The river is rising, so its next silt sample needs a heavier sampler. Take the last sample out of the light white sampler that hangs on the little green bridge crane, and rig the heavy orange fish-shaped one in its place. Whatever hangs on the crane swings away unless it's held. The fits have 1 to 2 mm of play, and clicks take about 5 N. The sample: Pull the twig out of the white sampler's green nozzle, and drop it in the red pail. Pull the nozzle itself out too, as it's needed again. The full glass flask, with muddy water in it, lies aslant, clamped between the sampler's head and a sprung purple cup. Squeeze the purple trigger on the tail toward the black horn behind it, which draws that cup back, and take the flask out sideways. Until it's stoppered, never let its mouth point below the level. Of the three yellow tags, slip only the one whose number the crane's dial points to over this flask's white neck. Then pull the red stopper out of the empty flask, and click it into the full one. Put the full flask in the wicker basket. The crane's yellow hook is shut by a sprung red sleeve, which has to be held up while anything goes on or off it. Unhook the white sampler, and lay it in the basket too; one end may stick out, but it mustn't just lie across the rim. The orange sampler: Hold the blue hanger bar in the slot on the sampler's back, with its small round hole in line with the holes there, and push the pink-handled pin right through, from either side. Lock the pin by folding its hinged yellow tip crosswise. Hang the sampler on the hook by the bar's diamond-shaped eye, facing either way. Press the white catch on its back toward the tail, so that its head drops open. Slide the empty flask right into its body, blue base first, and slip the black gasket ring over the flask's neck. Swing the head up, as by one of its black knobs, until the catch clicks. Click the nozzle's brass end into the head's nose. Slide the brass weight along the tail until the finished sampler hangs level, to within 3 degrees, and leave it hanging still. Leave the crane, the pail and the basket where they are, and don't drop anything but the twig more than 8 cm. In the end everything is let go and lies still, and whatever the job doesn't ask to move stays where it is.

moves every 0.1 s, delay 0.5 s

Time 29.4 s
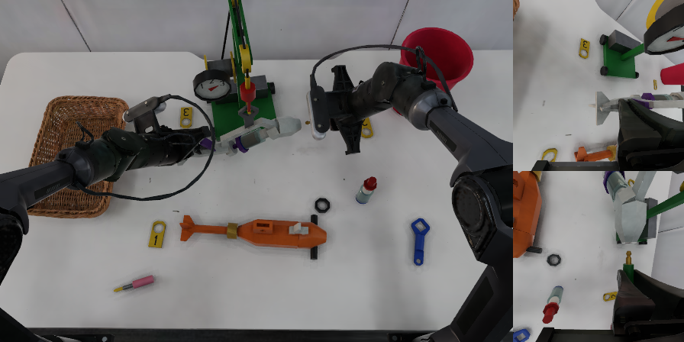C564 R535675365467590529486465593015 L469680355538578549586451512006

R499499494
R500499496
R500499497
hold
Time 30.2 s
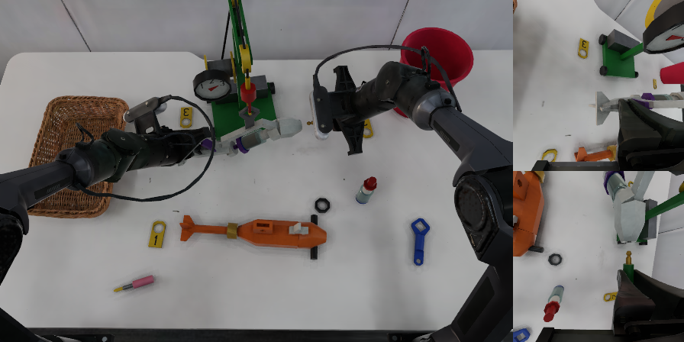C564 R535675365465589528486466593015 L469680355539578549586450511006

R504508503497503500490
R508516505495506500490
R516531510489512500490
R522544514485518499490
R528553517482522498490
R530558518480523497490
R527551515483520497490
R522543512486516498490
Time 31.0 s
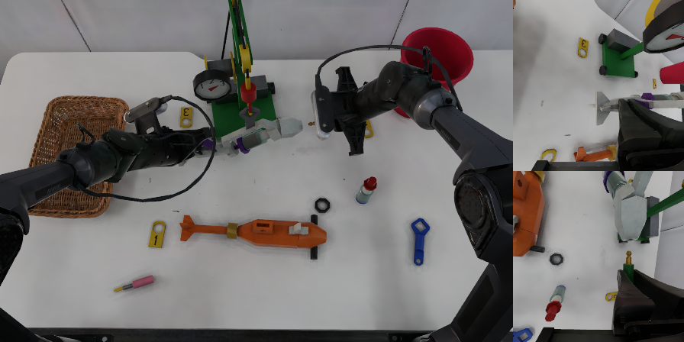C564 R536677365465590526489469594015 L470680355539578549586450511006

R515531508490511498490
R510524506494507499490
R506520504496504499490
R505520503497503499490
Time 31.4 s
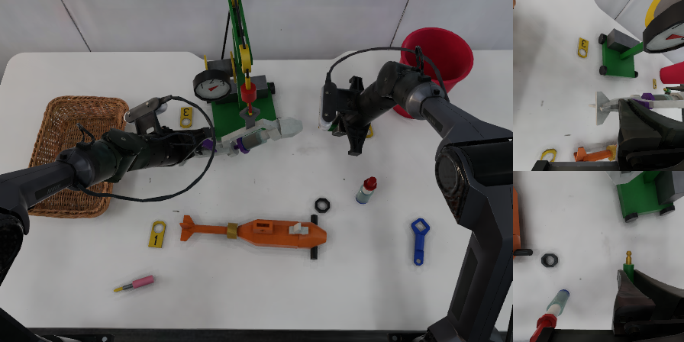C564 R543691370471594517509485599015 L470680355539578549586450511006

R503520503498502499490
R503520502
R502514503
R502508504
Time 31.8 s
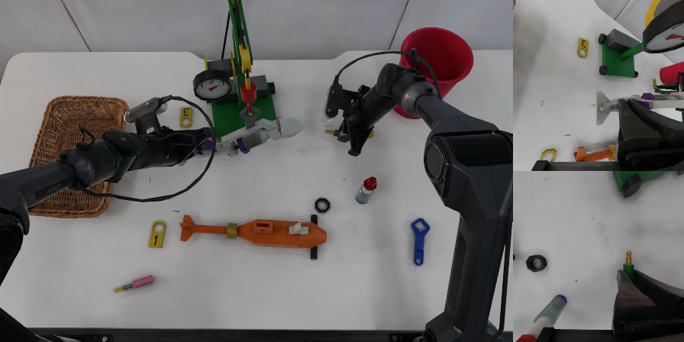C564 R549703373474596508524498597015 L470680355539578549586450511006

R502505505
R501504505
R501504505
R501503504
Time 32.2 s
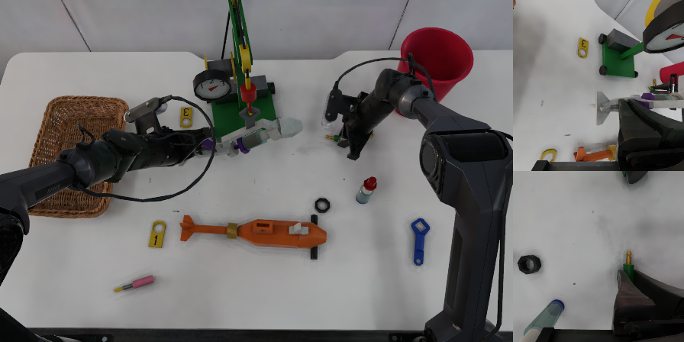C564 R550709372474596505525502597015 L470680355539578549586450511006

R501501503
hold
hold
hold
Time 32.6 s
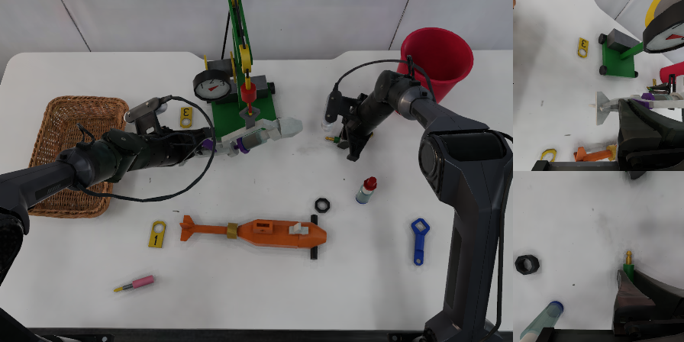C564 R550710372474596505525502597015 L470680355539578549586450511006

hold
R500501499500500499540
R500500499500500500540
R500500499500500500538
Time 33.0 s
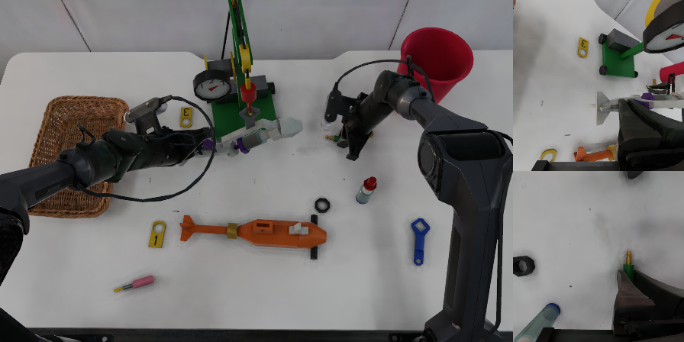C564 R550710373474596506526501597015 L470680355539578549586450511006

R499500499500500500518
R499500499500500500505
hold
hold
hold
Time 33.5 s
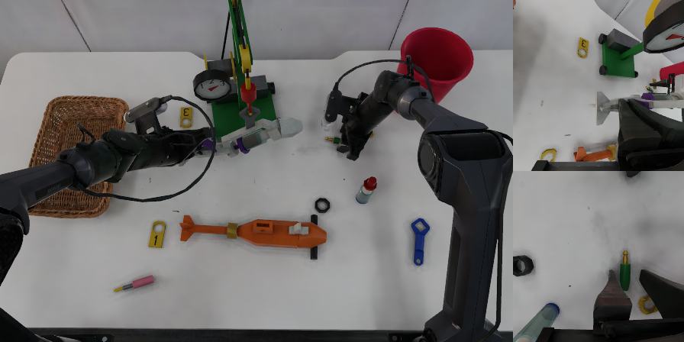C564 R550710373475597506526501597050 L470680355539578549586450511006

R500491499
R500482499
R498473497501507501500
R496469494502513501500
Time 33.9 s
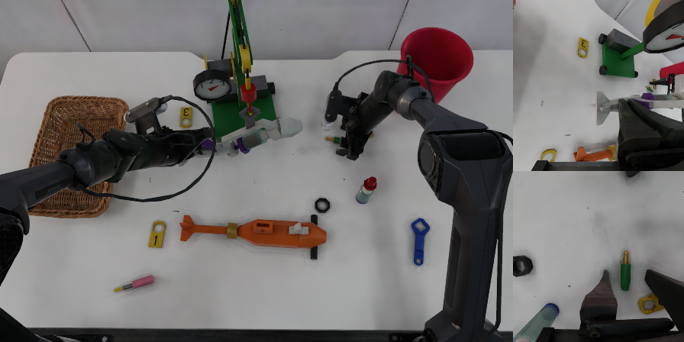C564 R550710373475597506526500597062 L470680355539578549586450511006

R494472490503522503500
R491477489505527503500
R488480489508531505500
R485480489509533506500
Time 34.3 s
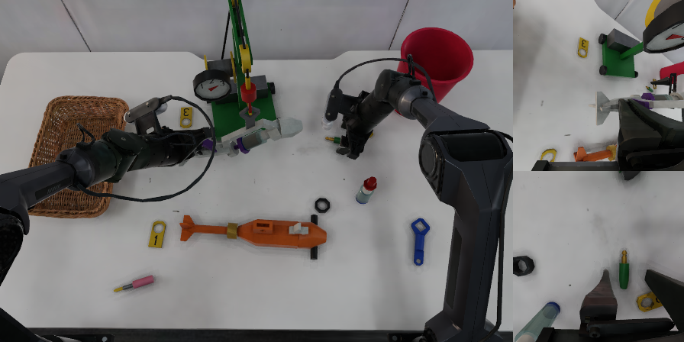C564 R550708373475597508527499596062 L470680355539578549586450511006

R477479489510533508500
R470478488511533510500
R461478484511531513500
R456478481512530516500
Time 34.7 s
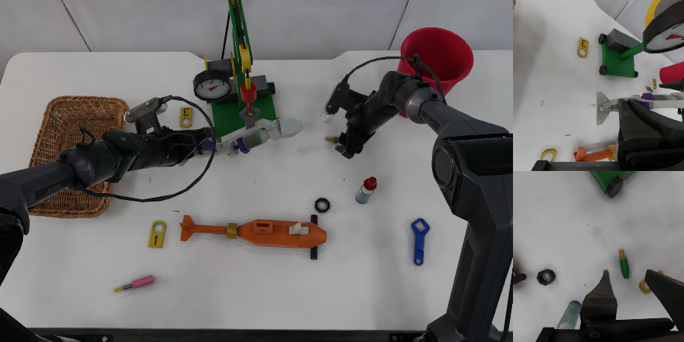C564 R549700369476596516550498587062 L470680355539578549586450511006

R454480477513526521500
R454482474514522526500
R455483475513516530500
R457483478512514532500
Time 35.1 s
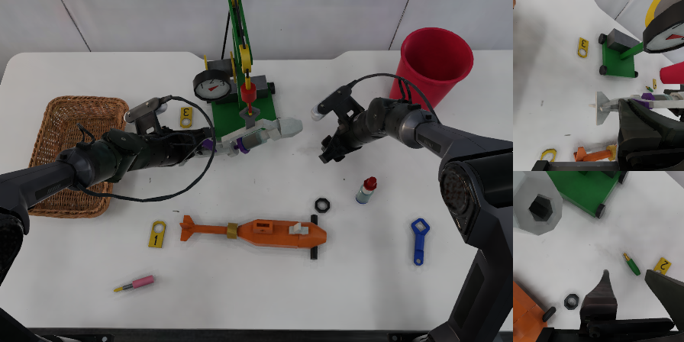C564 R542694364478592533579496562062 L470680355539578549586450511006

R458479486508513535500
R459476492506510535500
R461474498503509536500
R462475500501508536500
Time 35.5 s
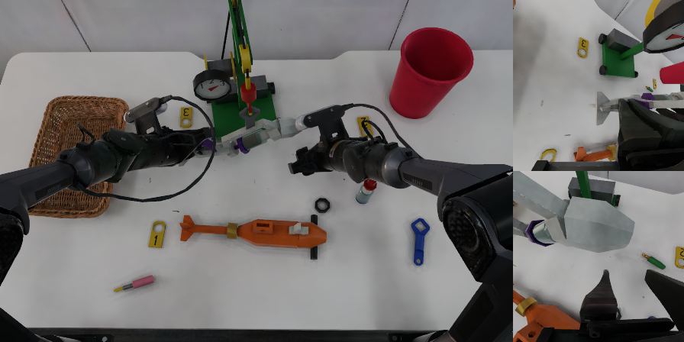C564 R528690354472581551593508537062 L470680355539578549586450511006

R465482497498506535500
R468488494496505534500
R474493491495504531500
R478495490495503528500
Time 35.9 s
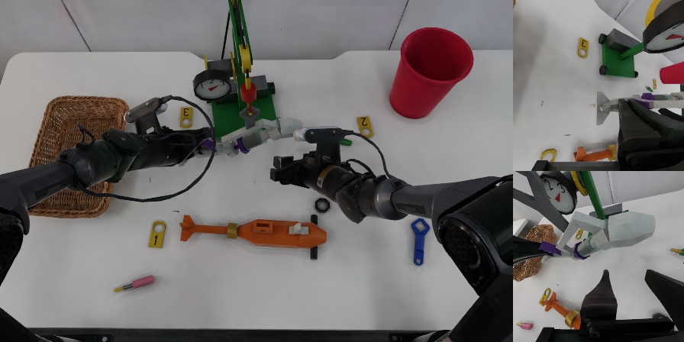C564 R517686349457566562590535525062 L470680355539578549586450511006

R483496492496502521500
R486497493497501516500
R491498495498500509500
R495499497500499505500
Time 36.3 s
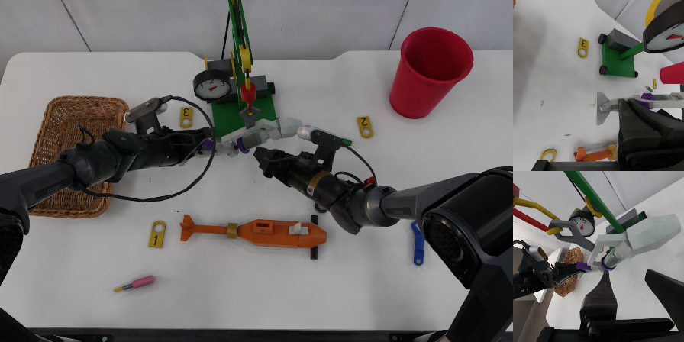C564 R505679349441544567569571514062 L470680355539578549586450511006

R497500498
R497501498
R498501498
R498501498
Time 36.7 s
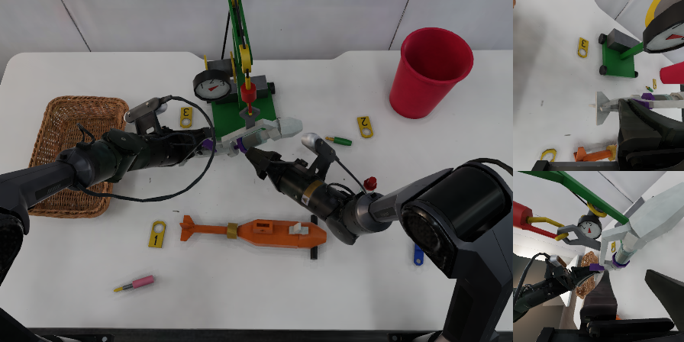C564 R501678347434533568551586508062 L470680355539578549586450511006

R498501499
R498501499
hold
hold
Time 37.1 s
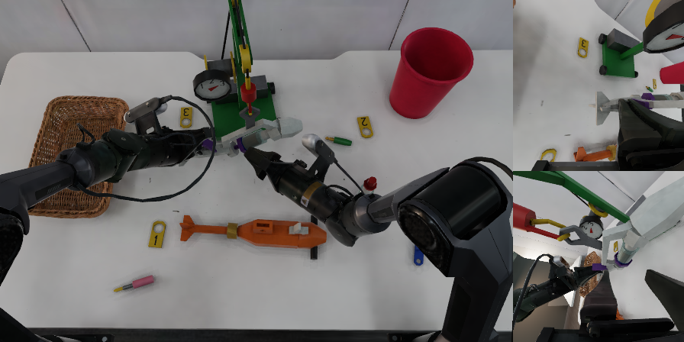C564 R500677347434531568548587507062 L470680355539578549586450511006

hold
hold
hold
R499504507500501499480
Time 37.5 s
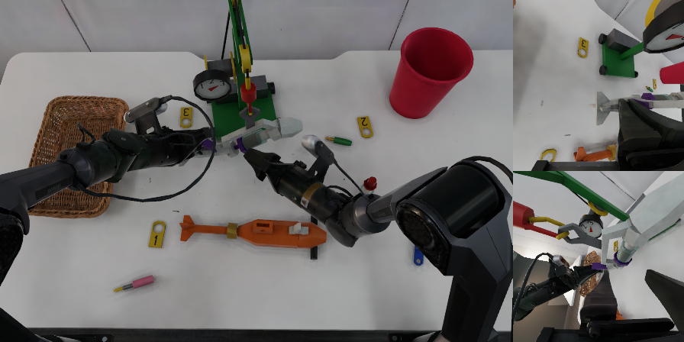C564 R500678346433531568548587508062 L470680355539578549586450511006

R498508513500501498480
R497508518501501498490
R498507520
R499505520
R501504520
R501502519
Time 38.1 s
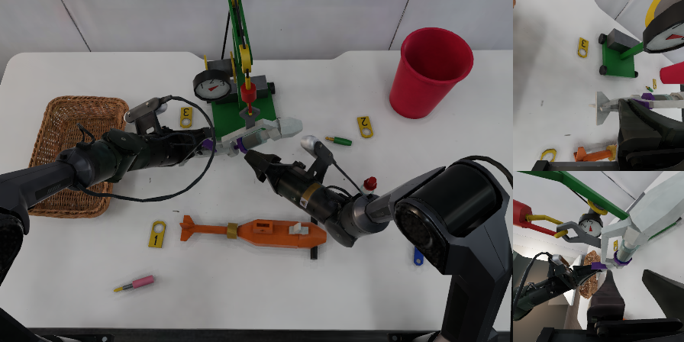C564 R499679347433531567548587508048 L470680355539578549586450511006

R501501519
R501501518
R501501518
R502501513
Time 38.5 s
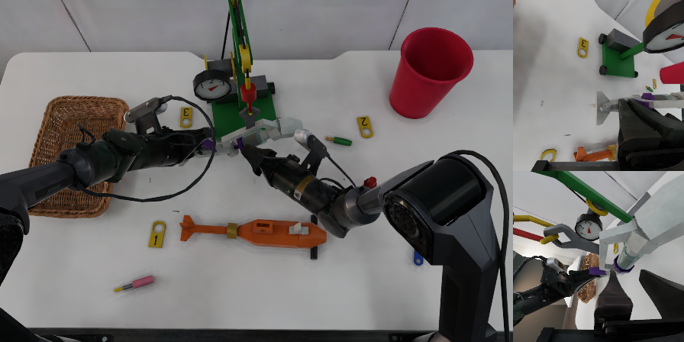C564 R497680352433530568549587510042 L470680355539578549586450511006

R503502508
R503502505
R503502504
R504501505
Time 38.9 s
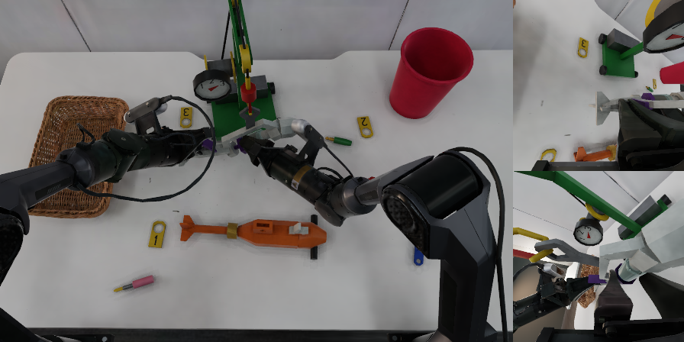C564 R496680357433530568549587510042 L470680355539578549586450511006

R503501505
R503501504
R502500502
hold
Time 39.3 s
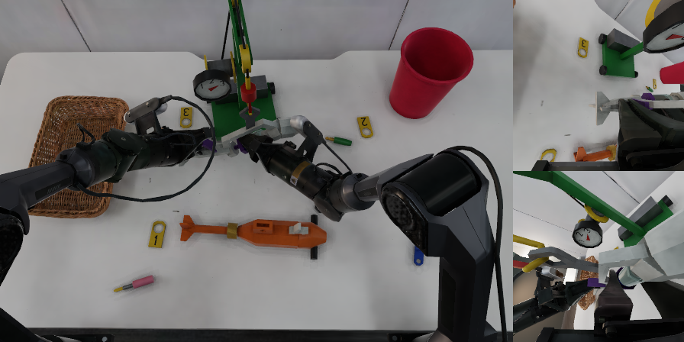C564 R496681358433531567549586510042 L470680355539578549586450511006

hold
hold
hold
R500499500500501500460 L500500500500500500514
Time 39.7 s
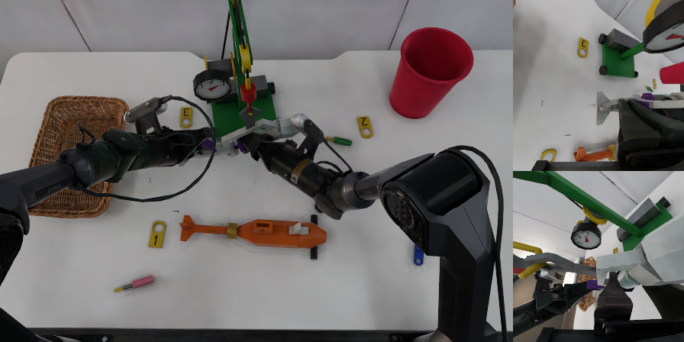C564 R497681359434532568550586508042 L470680355539578549586450511006

R500499500500501500460 L500500500500500500509
R500499500500500500472 L500500500500500500505
R500499500500500500472
R500499500500500500472
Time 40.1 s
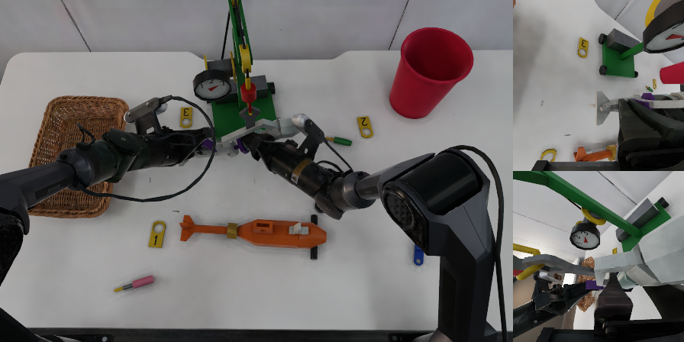C564 R497681359434532568550586508042 L470680355539578549586450511006

hold
L496494496
L493487492
L491483489
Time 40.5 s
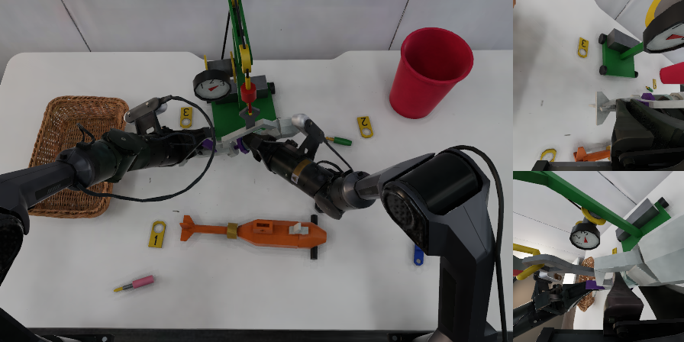C564 R497681359434532568550586508029 L470680355539578549586450512015

L489481487
L491488491
L493494495
L494498498
L495499499
L495499499
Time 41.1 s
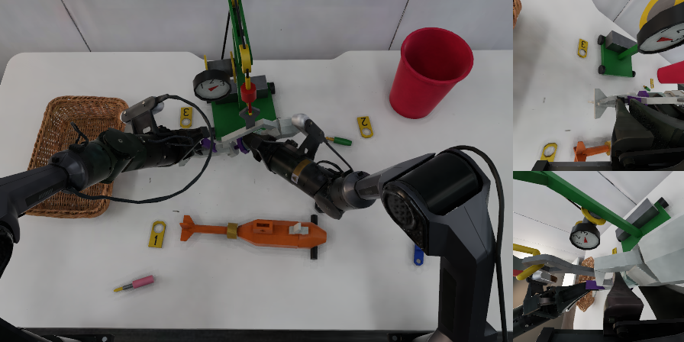C564 R497681359434532568550586508029 L469677353539578549586450512015

L495499499
L496499499
L498499499
hold
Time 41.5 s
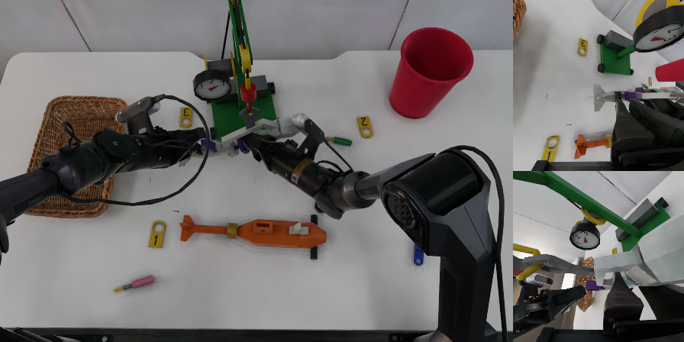C564 R497681359434532568550586508029 L468675351540578548586450511015

hold
hold
L504499501500500500529
L507498502500500500530
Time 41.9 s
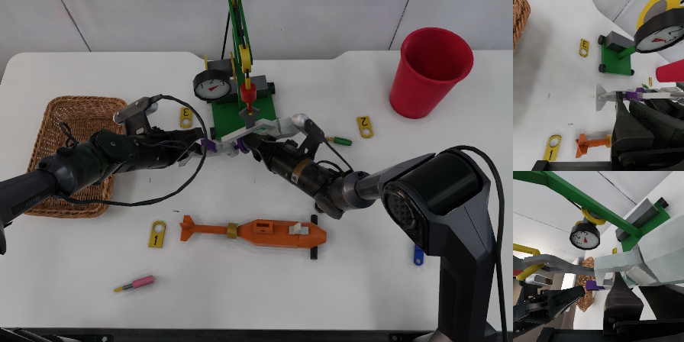C564 R497681359434532568550586508029 L467674351539578548586450512015

L509497503500500500516
L512496504
L513503507
L513510510
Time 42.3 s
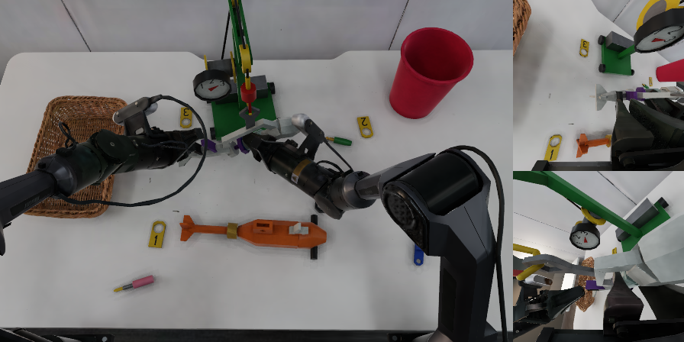C564 R497681359434532568550586508029 L467674351539578548586450511021

L512515512
L512516513
L509510510
L506505507
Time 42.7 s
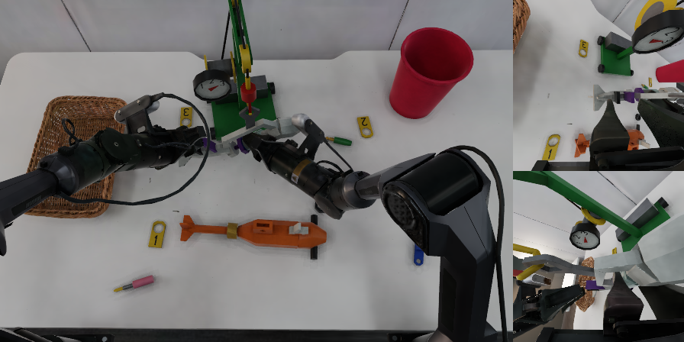C564 R497681359434532568550586508029 L468674351539578548586450512043

L504501505
L504500505
L504500505
L504501504
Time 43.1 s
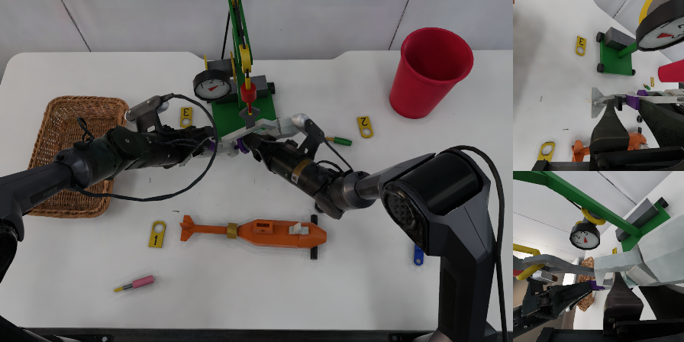C564 R497681359434532568550586508029 L471678353539579547586450512043

L503501503
L501501502
L501500501
hold
